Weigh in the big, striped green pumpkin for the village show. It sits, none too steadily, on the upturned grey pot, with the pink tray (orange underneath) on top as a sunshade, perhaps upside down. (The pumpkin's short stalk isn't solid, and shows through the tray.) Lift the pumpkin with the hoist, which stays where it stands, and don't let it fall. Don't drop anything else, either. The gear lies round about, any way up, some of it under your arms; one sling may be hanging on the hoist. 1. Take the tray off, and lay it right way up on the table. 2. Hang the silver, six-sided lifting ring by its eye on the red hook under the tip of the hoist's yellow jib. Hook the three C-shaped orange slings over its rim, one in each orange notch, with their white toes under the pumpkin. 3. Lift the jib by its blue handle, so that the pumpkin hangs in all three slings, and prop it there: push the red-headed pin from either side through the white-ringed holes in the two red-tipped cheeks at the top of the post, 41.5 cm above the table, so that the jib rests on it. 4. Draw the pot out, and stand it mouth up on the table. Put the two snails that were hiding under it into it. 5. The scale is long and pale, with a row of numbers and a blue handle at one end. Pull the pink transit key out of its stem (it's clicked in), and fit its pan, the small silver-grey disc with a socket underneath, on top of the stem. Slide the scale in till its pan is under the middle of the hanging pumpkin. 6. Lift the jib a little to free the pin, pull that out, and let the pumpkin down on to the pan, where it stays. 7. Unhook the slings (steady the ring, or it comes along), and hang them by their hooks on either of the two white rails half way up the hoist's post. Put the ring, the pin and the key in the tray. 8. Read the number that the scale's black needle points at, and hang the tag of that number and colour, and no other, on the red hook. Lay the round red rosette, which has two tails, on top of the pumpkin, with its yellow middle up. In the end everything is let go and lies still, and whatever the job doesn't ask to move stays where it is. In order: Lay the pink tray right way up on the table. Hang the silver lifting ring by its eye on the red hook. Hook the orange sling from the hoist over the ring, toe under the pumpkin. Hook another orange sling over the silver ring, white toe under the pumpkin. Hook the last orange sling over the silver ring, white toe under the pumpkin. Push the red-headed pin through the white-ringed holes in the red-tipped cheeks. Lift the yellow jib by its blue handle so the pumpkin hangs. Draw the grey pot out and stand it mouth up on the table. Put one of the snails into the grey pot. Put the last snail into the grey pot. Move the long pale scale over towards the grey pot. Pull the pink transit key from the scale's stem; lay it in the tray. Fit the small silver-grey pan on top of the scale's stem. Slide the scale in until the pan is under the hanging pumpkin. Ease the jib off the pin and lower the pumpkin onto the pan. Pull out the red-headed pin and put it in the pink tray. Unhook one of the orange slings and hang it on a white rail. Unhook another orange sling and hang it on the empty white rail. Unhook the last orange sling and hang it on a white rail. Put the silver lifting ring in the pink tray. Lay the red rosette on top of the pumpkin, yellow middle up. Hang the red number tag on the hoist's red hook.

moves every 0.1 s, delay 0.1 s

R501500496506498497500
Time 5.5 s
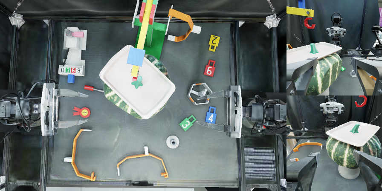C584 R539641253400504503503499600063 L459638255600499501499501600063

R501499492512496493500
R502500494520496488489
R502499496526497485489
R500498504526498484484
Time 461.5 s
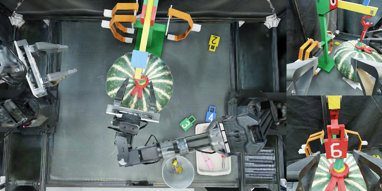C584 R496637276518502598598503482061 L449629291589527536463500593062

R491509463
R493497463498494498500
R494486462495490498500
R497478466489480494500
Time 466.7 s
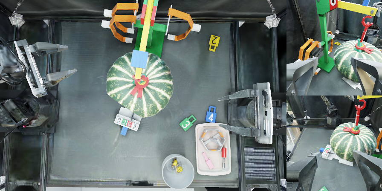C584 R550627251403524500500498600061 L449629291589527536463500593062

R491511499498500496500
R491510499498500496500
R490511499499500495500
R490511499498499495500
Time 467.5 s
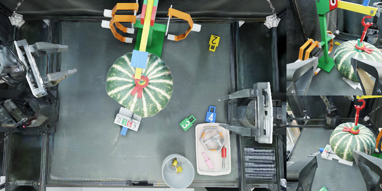C584 R550627252403524501500498600061 L449629291589527536463500593062

R490512499498500495500
R491511498498500496500
R490511498498499496500
R490511498499499496500
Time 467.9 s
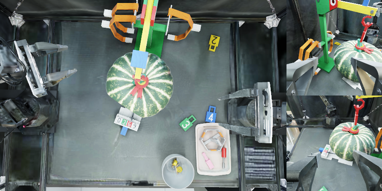C584 R550627251403524501501498600061 L449629291589527536463500593062

R491512499498500495500
R491512500498500495500
R491512499498500495500
R491511499498500495500
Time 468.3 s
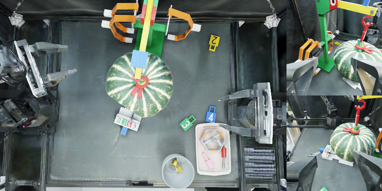C584 R550627251403523501500498600061 L449629291589527536463500593062

R491512499498500495500
R490511499498499496500
R490511498498499496500
R491512500498500495500
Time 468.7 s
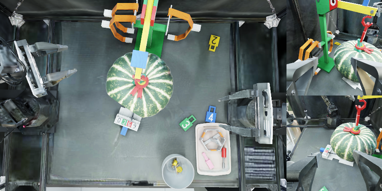C584 R550627251403523500500498600061 L449629291589527536463500593062

R491512500498500495500
R491512500498500495500
R491512500498501495500
R491511500498501495500
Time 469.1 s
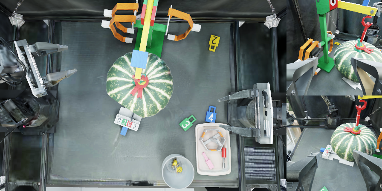C584 R550627251403524500500499600061 L449629291589527536463500593062

R491511499499499495500
R491511498499499496500
R490511500498500496500
R490511499498500496500
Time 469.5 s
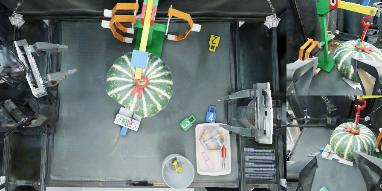C584 R550627251403524500500498600061 L449629291589527536463500593062

R491511500498500495500
R491512499498500495500
R491511499498500495500
R490511500498500496500
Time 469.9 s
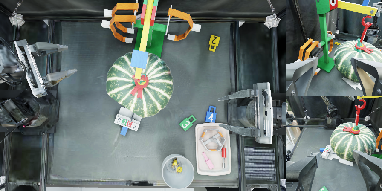C584 R550627251403524501500498600061 L449629291589527536463500593062

R490511498498499496500
R491511499498500495500
R491512500498500495500
R491511500498500495500
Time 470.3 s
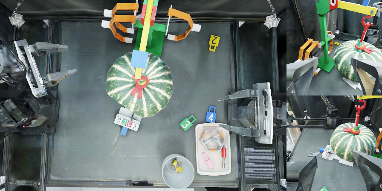C584 R550627251403524500500499600061 L449629291589527536463500593062

R490511499498500496500
R490512500498500495500
R490511500499500495500
R491511499498500495500
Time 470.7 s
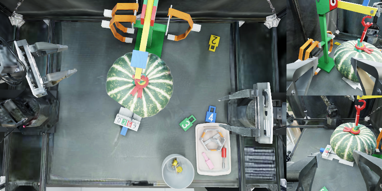C584 R550627251403524500500499600061 L449629291589527536463500593062

R491511500498500495500
R491511499498500496500
R490512499498500496500
R490511499499500496500
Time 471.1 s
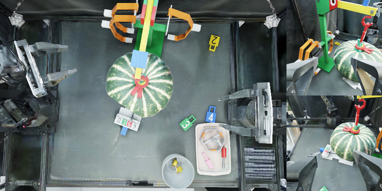C584 R550627251403524501500499600061 L449629291589527536463500593062

R491512499498500495500
R491512498498499495500
R491512498498499495500
R491512499498500495500
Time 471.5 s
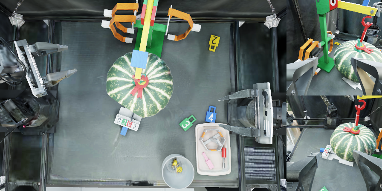C584 R550627251403523500500499600061 L449629291589527536463500593062

R491512500498500495500
R491512499498500495500
R491511499498500495500
R491511499499500496500
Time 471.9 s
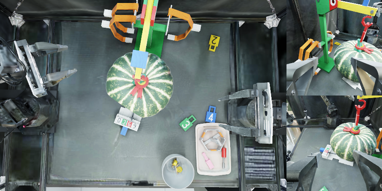C584 R550627251403524501500499600061 L449629291589527536463500593062

R490511499499500496500
R490511498498499496500
R491512498498499495500
R491512499498500495500
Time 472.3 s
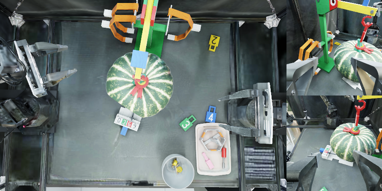C584 R550627251403523500500498600061 L449629291589527536463500593062

R491512500498500495500
R491512499498500495500
R491512499498500495500
R491512499498500495500
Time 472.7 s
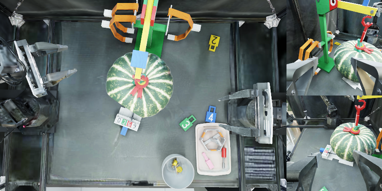C584 R550627251403523500500498600061 L449629291589527536463500593062

R491511499498500495500
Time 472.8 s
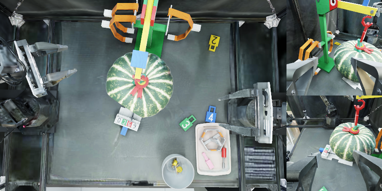C584 R550627252403524501501498600061 L449629291589527536463500593062

done
